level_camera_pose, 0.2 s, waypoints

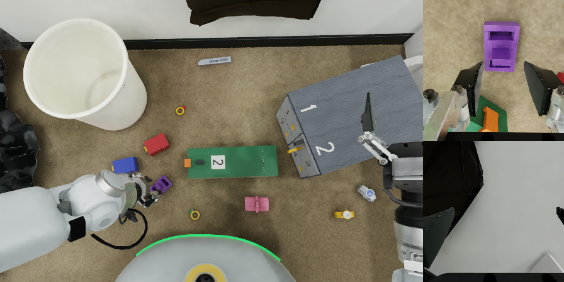R 250 386 150, -10 -18 98, 79 -61 -3, 100. L -222 799 24, 13 98 12, -69 0 72, 45. Camera 860, -7 98 19, 100 7 0
R562596287490482598579439497100 L445700256513598512431500572045

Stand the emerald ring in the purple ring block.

L445694255514599510426504567046
